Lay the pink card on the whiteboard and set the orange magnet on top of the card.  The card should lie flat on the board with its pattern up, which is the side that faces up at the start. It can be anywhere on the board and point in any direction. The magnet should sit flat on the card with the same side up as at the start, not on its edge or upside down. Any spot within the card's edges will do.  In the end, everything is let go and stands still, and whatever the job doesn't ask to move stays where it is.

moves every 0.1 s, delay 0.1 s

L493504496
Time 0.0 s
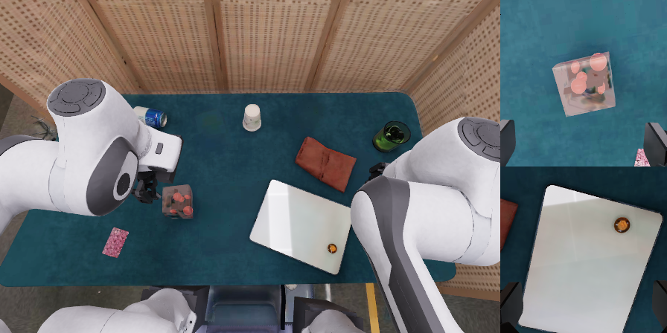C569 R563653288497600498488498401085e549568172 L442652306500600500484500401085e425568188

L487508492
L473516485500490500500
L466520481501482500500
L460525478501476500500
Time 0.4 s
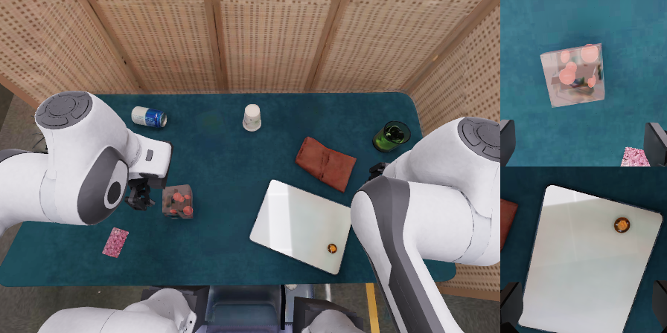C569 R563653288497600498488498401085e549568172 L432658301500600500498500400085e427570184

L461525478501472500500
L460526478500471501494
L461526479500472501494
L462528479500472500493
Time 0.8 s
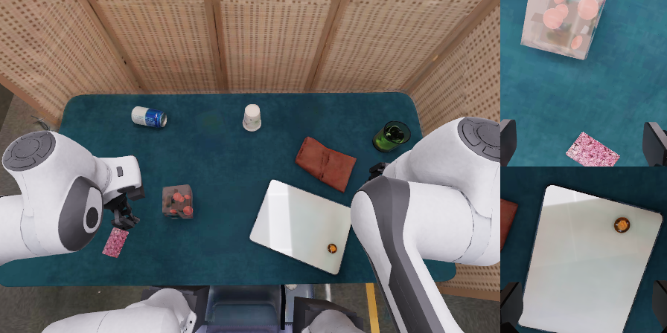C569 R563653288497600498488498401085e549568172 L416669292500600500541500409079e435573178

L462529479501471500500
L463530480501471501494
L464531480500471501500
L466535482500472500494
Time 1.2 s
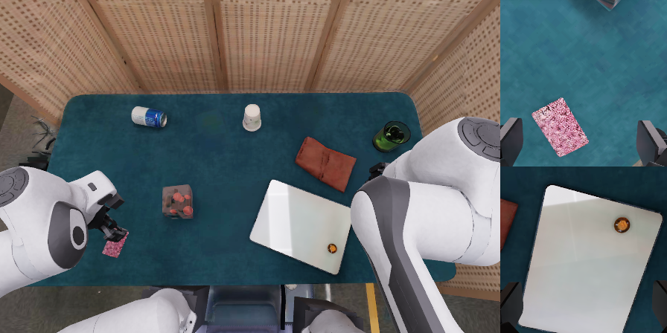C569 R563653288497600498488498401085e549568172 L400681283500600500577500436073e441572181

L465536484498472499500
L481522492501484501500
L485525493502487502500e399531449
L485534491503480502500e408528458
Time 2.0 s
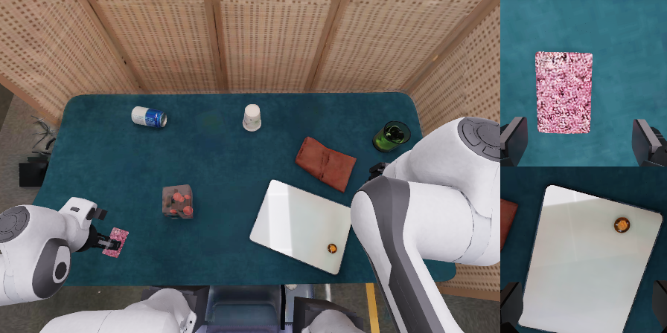C569 R563653288497600498488498401085e549568172 L386710274500600499596499473070e412570188

L497505505
L498501499
hold
hold
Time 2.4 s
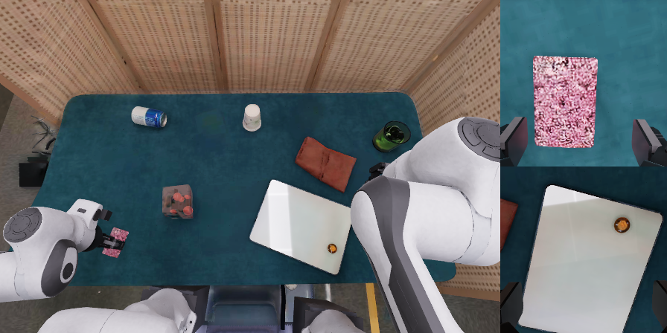C569 R563653288497600498488498401085e549568172 L386711275500600500596500474070e409567197

hold
hold
L496507501
L493514502
L490521504
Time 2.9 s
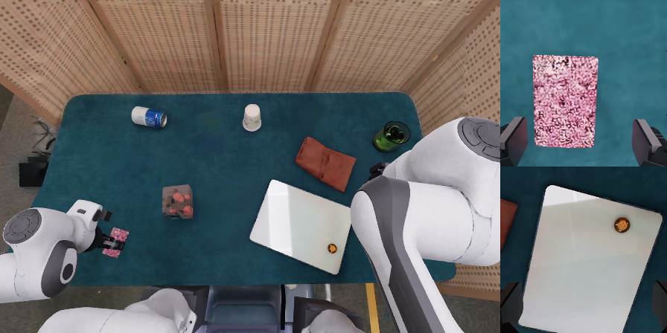C569 R563653288497600498488498401085e549568172 L384713275500600500596500474070e408566204

L491523505500501500500
L494521504
L496518502
L499512502e507501539
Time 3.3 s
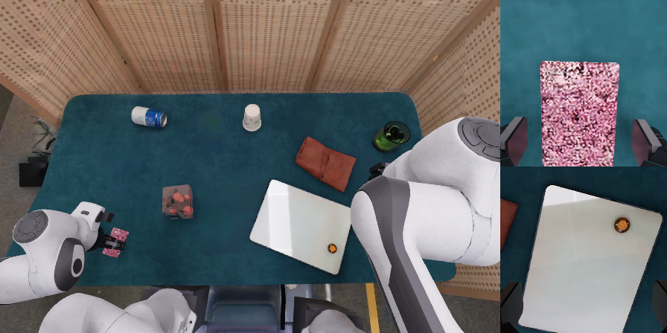C569 R563653288497600498488498401085e549568172 L382721276500600499596500473070e407563226

L499509501
L496506501e489504505
L495503501e491503502
L497502502
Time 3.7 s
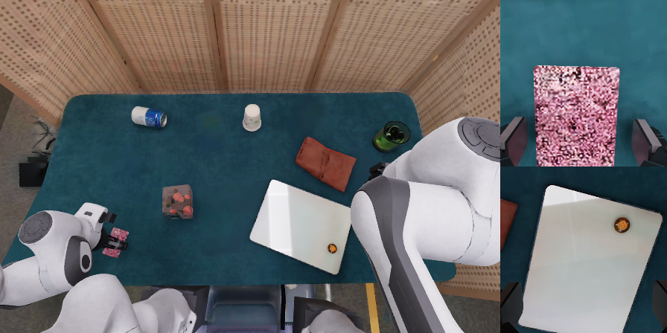C569 R563653288497600498488498401085e549568172 L382724276501600500596499472070e407563233

L498500501
hold
hold
hold
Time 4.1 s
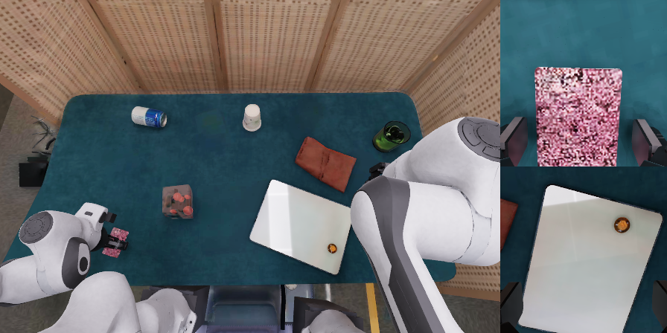C569 R563653288497600498488498401085e549568172 L382724276501600500596499473070e406564233

hold
hold
hold
hold
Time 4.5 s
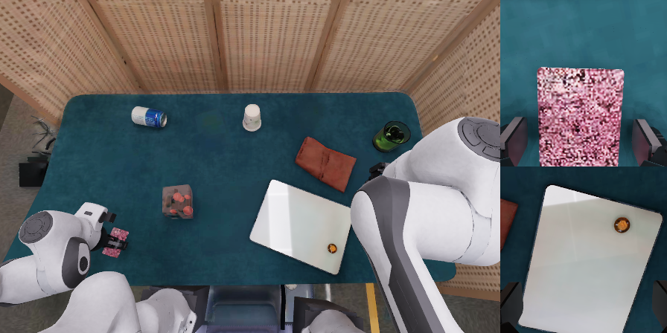C569 R563653288497600498488498401085e549568172 L382724276500600500596500473070e406564233

hold
L500500500500500500492
L500500500500500500492
L500500500500500500490
hold
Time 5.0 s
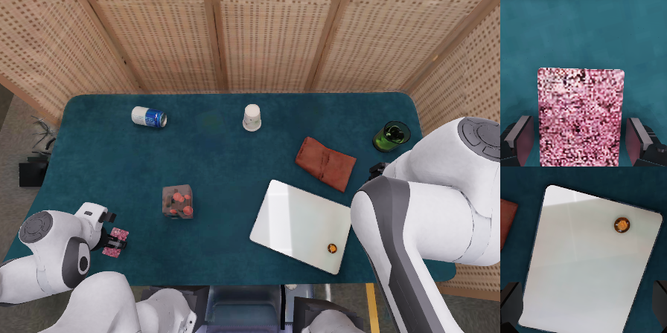C569 R563653288497600498488498401085e549568172 L382724276500600500596500473061e406564233

L500500500500500500495
hold
L500499500500500500495
hold
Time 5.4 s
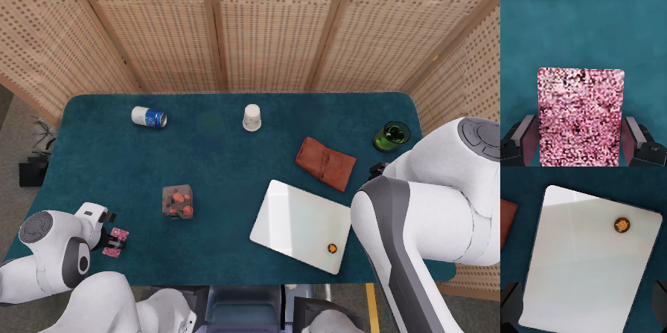C569 R563653288497600498488498401085e549568172 L382724276500600500596500473056e407563233

L500499499500500500494e500499497
L501498500e501499495
L501497500500500499493
L502496500500500499494
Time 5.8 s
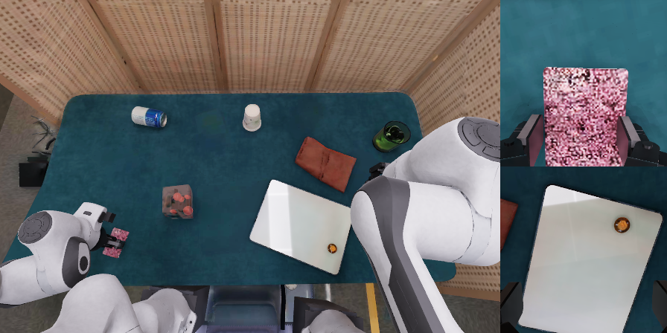C569 R563653288497600498488498401085e549568172 L382723276500600500596500473049e408563230

L500492501
L501489501
L499484501
L498481501
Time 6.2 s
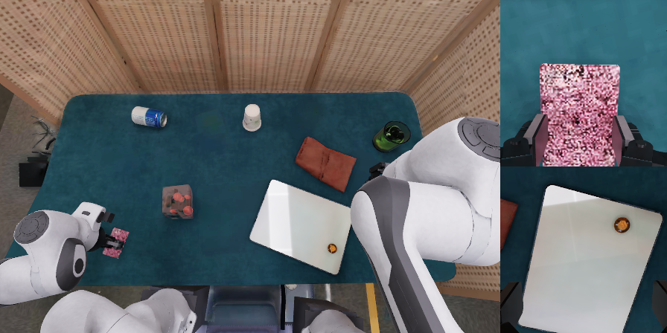C569 R563653288497600498488498401085e549568172 L382719276501600500596500473044e407563221

L499489501
L500496501
Le498500503
L499500502
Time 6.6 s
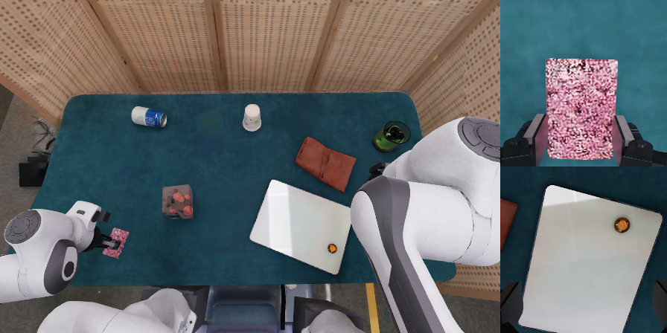C569 R563653288497600498488498401085e549568172 L382716276500600500596499473044e406564210

L498499502
L498499502
hold
hold
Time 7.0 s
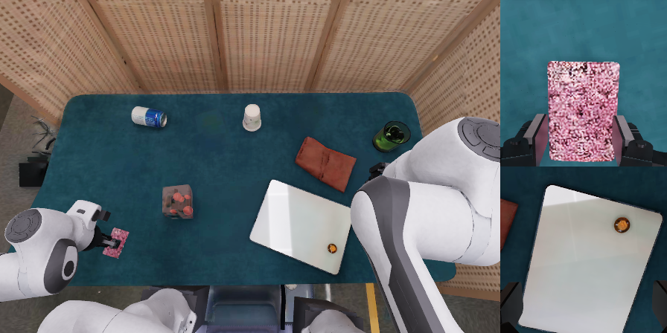C569 R563653288497600498488498401085e549568172 L382716276500600500596500473044e405564211

hold
hold
hold
hold
L500500500500500500524
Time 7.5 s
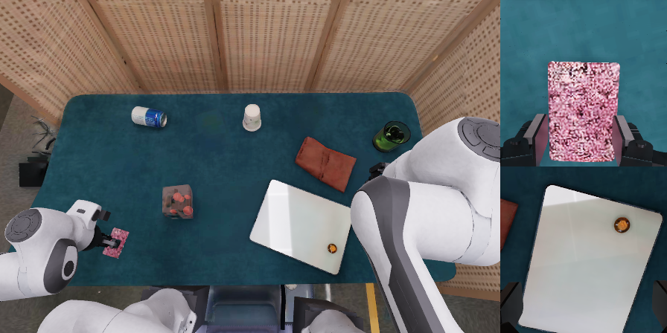C569 R563653288497600498488498401085e549568172 L382716276500600500596500473044e405564211

L500500500500500500524
L500507500500500500522
L500513499500500500513
L500517500
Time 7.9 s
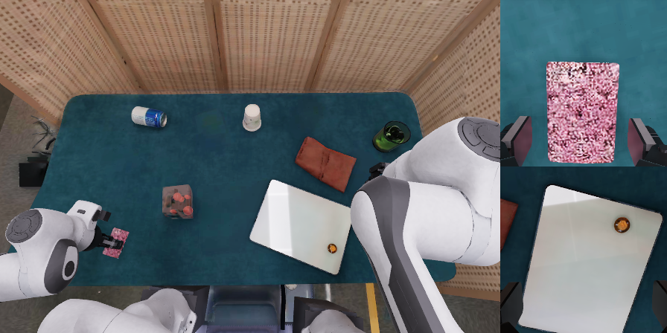C569 R563653288497600498488498401085e549568172 L382718276501600500596499473066e405564214

L501516501
L501512500
L499509499
L497505499
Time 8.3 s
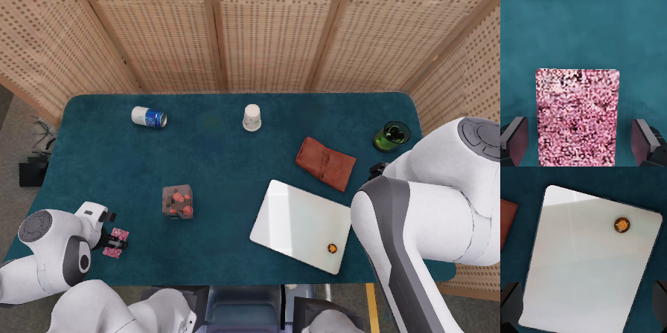C569 R563653288497600498488498401085e549568172 L383723276501600500596499473068e407563231

L497503499e490503498
Le493502497
hold
hold
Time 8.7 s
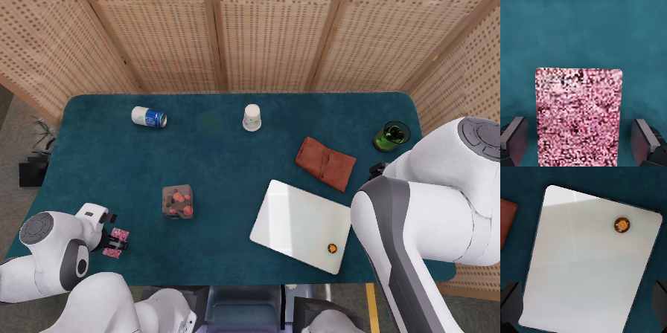C569 R563653288497600498488498401085e549568172 L382724276501600500596499473068e405564231

hold
hold
hold
hold
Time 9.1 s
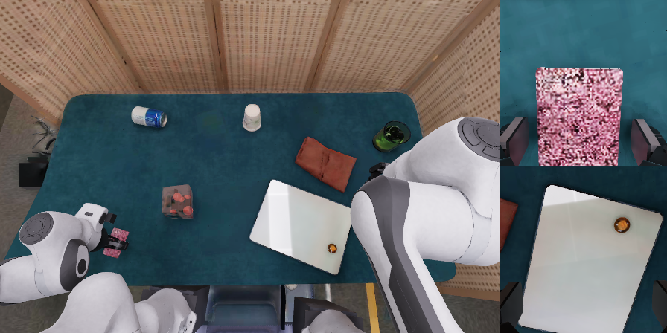C569 R563653288497600498488498401085e549568172 L382724276500600500596500473068e405564231

hold
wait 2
L500500500500500500494
L500500501500500500494
L500500501500500500491
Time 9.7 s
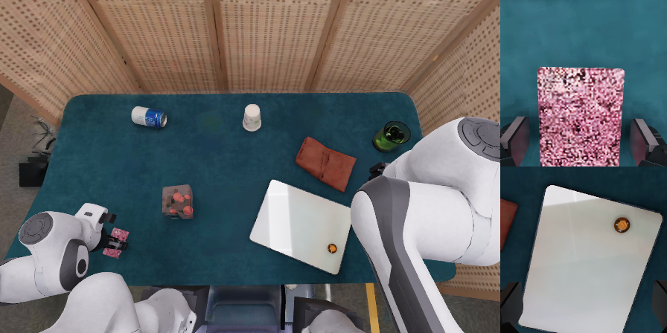C569 R563653288497600498488498401085e549568172 L382724276500600500596500473062e405564231

L500500500500500500495
L500500500500500500494
L500499501
hold
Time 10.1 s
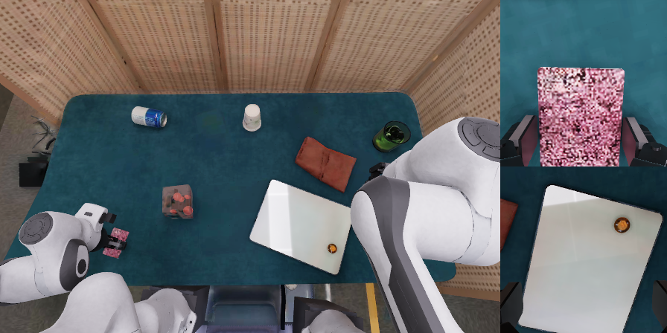C569 R563653288497600498488498401085e549568172 L382724276500600500596500473056e405564231

L500499499
L501499498500500500494
L500498500500500500494e500500495
L499497500500500500490e501499494
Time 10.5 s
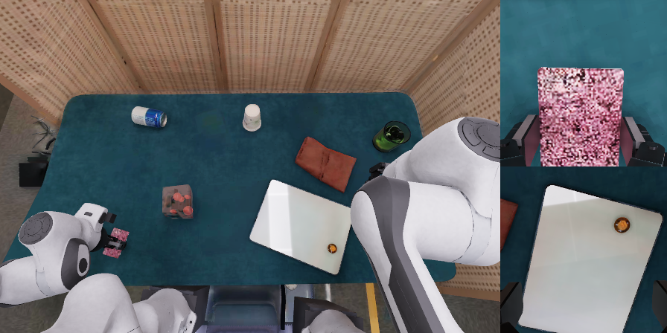C569 R563653288497600498488498401085e549568172 L382723276500600500596500473052e406563231

L501497499500500500495
L501493501
L502489501
L500500500
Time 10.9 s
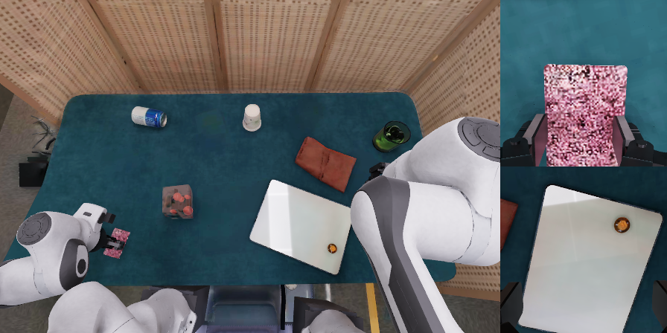C569 R563653288497600498488498401085e549568172 L383721276500600500596500472044e408563229

L500500500
hold
L501499502
hold
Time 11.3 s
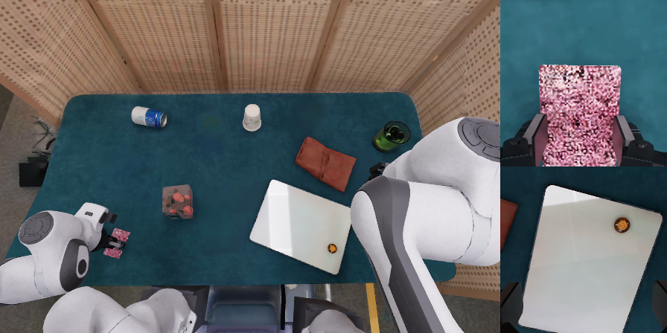C569 R563653288497600498488498401085e549568172 L383722275499600500596501473044e408563228

hold
hold
hold
L500499501500500500524
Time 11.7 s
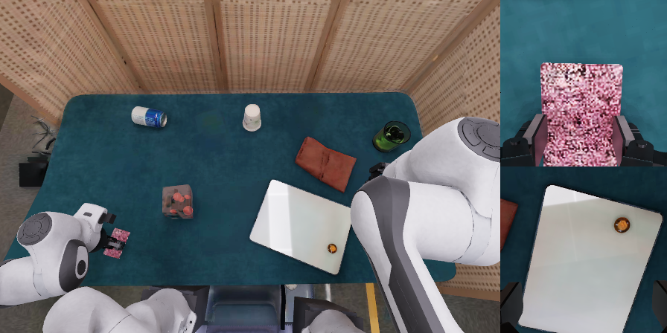C569 R563653288497600498488498401085e549568172 L383722275500600500596500473044e408563227

L500499501499500500524
L500496500499500500521
L499493501500500499512
L498500500
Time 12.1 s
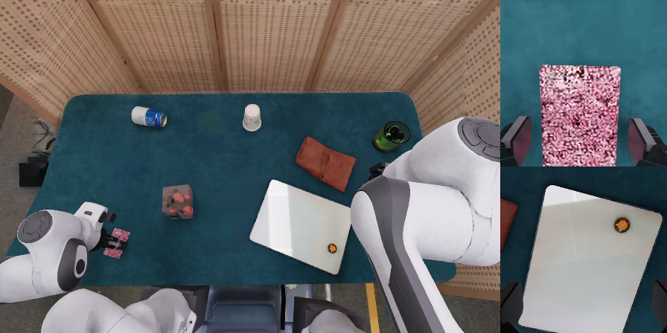C569 R563653288497600498488498401085e549568172 L383720276500600500596500472068e408563227

L499509499
L501512501
L500508503
L499504500
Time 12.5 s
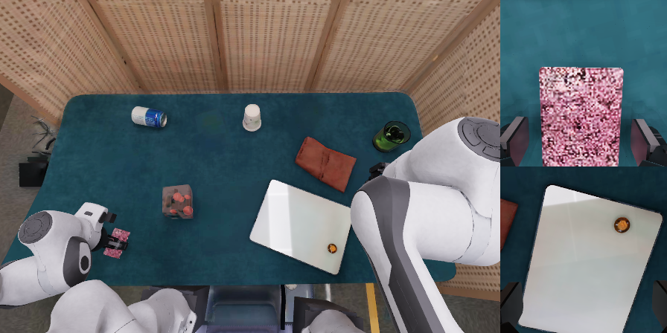C569 R563653288497600498488498401085e549568172 L383723276500600499596500472068e408563231

L498503498e489502495
Le493501495
hold
hold
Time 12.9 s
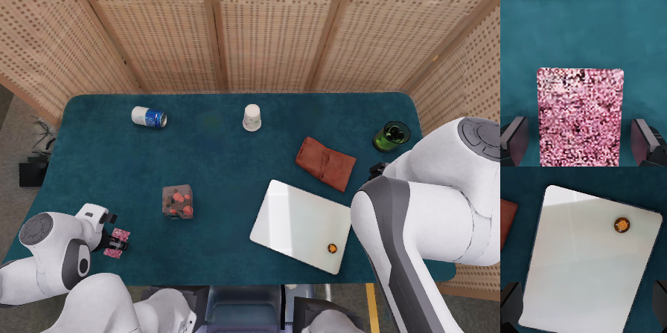C569 R563653288497600498488498401085e549568172 L383724276501600500596499473068e406564232

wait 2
L499500500500499500494
L499500500500500500494
L500500500500500500492
hold
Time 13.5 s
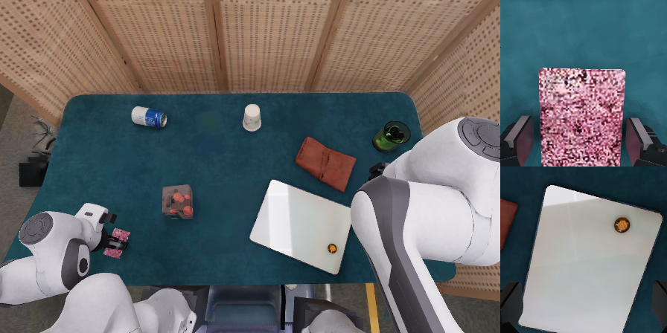C569 R563653288497600498488498401085e549568172 L383724276501600500596499473061e406564232

L500500500500500500494
hold
L500499500500500500495
hold
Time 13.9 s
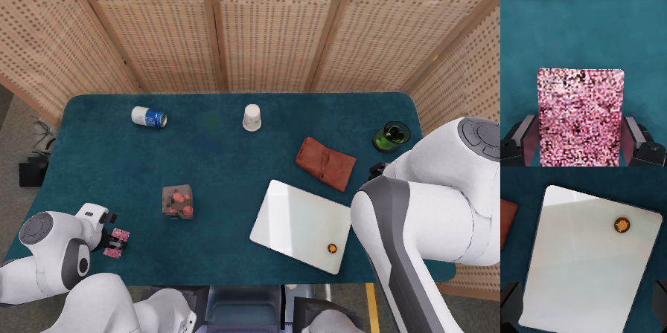C569 R563653288497600498488498401085e549568172 L383724276501600500596499473055e406564231

L500498499500500500495e499500495
Le499500494
L500497500500500500492
L500496501500500500492
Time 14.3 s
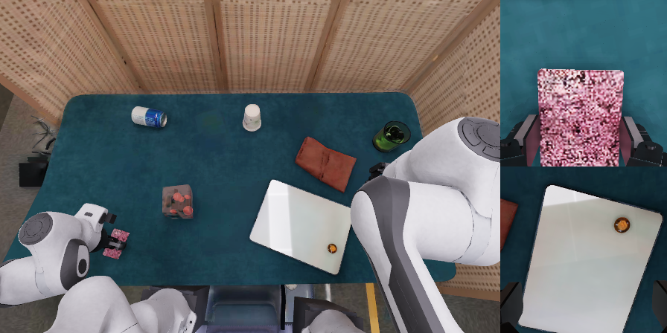C569 R563653288497600498488498401085e549568172 L383723276501600500596499473052e406563229

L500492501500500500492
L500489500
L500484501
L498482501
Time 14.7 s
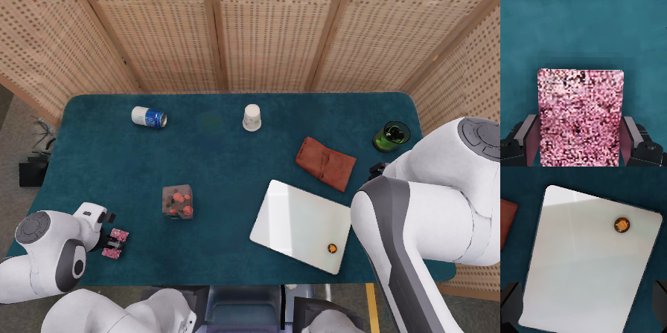C569 R563653288497600498488498401085e549568172 L383719276501600500596499472052e406563220

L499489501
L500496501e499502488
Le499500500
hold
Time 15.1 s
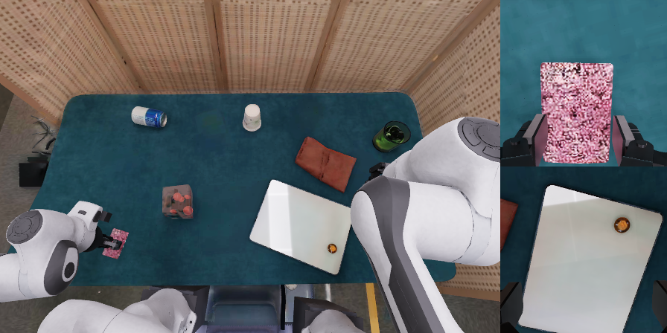C569 R563653288497600498488498401085e549568172 L383717276501600500596499472044e405565210

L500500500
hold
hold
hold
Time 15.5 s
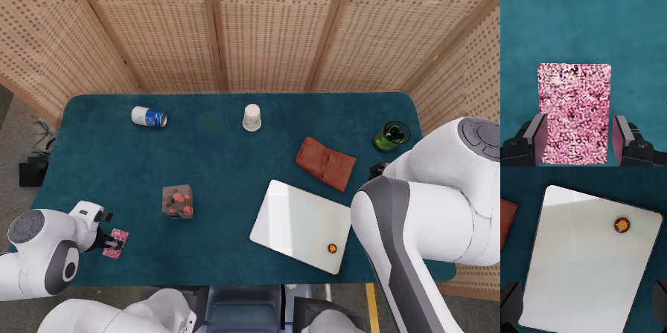C569 R563653288497600498488498401085e549568172 L384717275501600500596499472044e404565210

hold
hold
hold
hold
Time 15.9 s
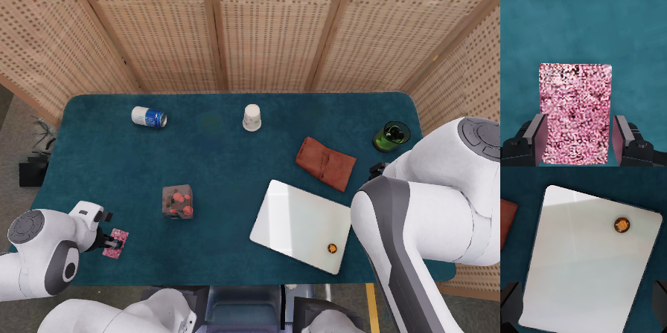C569 R563653288497600498488498401085e549568172 L383717276501600500596499473044e404565210

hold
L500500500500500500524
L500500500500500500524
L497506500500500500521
